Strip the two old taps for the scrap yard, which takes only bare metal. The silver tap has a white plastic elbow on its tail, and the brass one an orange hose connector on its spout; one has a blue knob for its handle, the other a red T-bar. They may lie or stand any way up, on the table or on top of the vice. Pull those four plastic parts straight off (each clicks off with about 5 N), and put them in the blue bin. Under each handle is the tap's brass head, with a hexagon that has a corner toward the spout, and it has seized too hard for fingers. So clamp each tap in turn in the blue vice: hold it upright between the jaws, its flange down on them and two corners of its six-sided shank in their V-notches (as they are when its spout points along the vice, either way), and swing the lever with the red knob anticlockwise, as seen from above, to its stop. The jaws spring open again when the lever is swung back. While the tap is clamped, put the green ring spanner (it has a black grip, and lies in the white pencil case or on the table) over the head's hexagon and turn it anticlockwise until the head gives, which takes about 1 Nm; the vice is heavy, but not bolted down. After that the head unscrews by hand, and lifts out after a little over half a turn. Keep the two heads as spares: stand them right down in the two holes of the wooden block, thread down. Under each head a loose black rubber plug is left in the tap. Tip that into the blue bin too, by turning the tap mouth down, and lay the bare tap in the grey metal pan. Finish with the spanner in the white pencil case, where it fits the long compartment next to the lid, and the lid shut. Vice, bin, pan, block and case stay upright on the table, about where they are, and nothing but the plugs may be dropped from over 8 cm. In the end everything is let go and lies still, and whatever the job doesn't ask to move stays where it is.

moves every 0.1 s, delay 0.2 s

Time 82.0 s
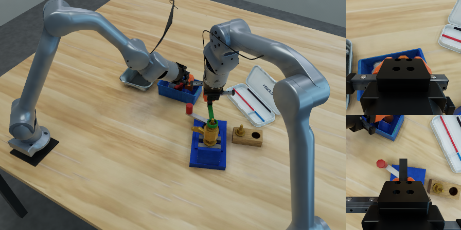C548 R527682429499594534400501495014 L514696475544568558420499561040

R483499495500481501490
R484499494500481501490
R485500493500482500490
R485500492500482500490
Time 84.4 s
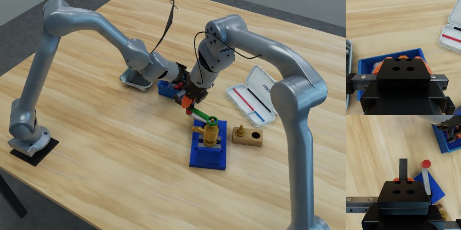C548 R509677421475594523431500428014 L514696475544568558420499561040

R535489529502506500490
R546499538502508500490
R549507540501509500490
R551515540501509499490
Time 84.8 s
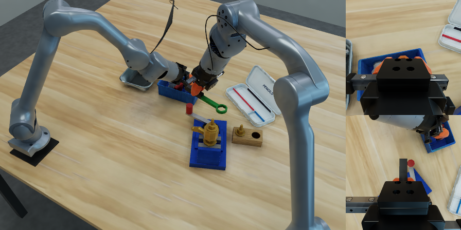C548 R518671429477594526427501432014 L514696475544568558420499561040

R550520539501509499490
R549525537501508499490
R548528536501508500490
R546532534501508500490
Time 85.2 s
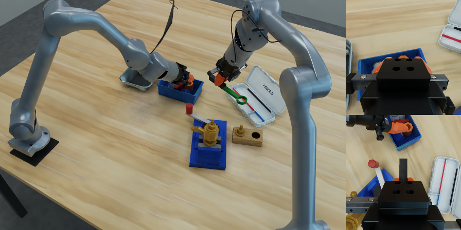C548 R538678445481593531420503440014 L514696475544568558420499561040

R545534533501508499490
R542537530501507500490
R541539529501506500490
R533538522500506500490
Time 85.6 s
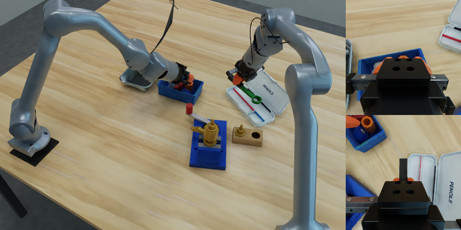C548 R556691460484592535414505449014 L514696475544568558420499561040

R526536518500505500490
R515530509
R507526503
R501520499
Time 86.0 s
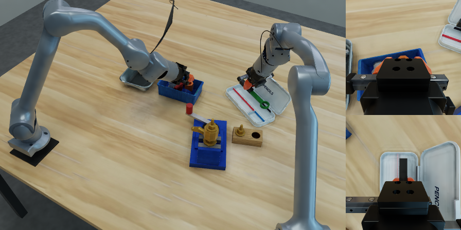C548 R568705469487592537411505455014 L514696475544568558420499561040

R501517498
R501512499
R501510499
R501505499500500500514
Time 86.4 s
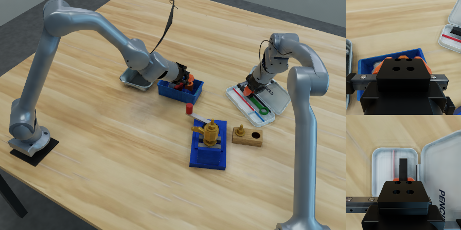C548 R568713469487592537411505455014 L514696475544568558420499561040

R501502499500500500508
hold
hold
hold
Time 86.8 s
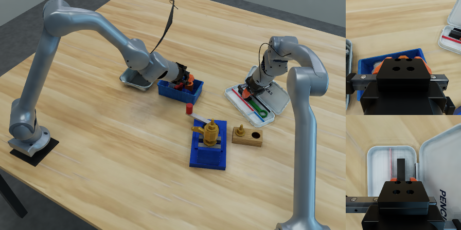C548 R568715469487592536411505455022 L514696475544568558420499561040

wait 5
R501495500
R501490501
R499478501500501499500
R498469500
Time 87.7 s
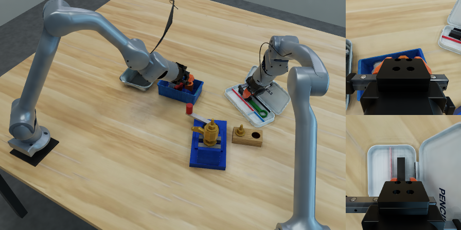C548 R569714469487592536411505455022 L514696475544568558420499561040

R479465488497506500500
R462466474494512500500
R451466465493512500512
R452468460493513500512
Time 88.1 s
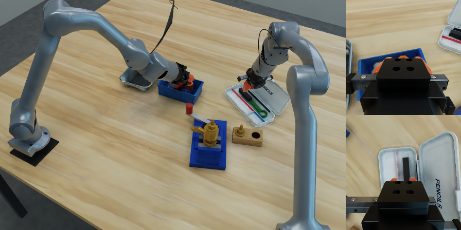C548 R564702465490594533407503463022 L514696475544568558420499561040

R455471456493514499507
R457473452492514499500
R461475448492515500500
R464476447492516500500
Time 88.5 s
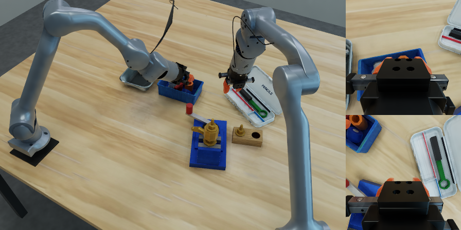C548 R546690446497597522401500486033 L514696475544568558420499561040

R469478442491516500500
R473479441492516500500
R480485446492514500500
R485489451493512500500
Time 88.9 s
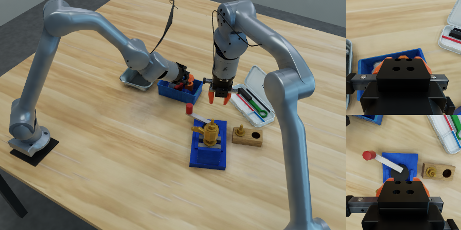C548 R533681423501600509401500513034 L514696475544568558420499561040

R492494466495508500500
R495497479497504500500
R498499490
R499500497
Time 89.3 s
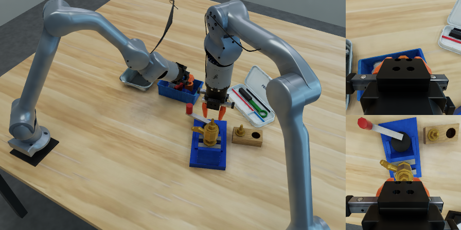C548 R528677405502600500404502529034 L514696475544568558420499561040

hold
hold
R499506499
R499513499
R500513498
